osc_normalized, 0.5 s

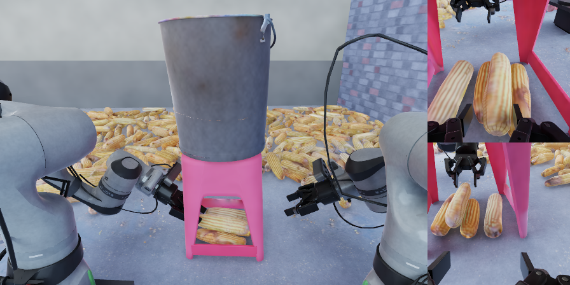R 422 -204 102, 21 82 -53, 97 -25 -1, 88. L 400 81 72, -15 -85 -51, -98 18 0, 57. Camera -415 4 617, 94 4 -33, 4 -100 0

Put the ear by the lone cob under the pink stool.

[0.000, 0.000, 0.000, 0.000, 0.000, 0.000, -1.00, 0.078, 0.408, 0.314, 0.006, -0.001, -0.005, -1.00]
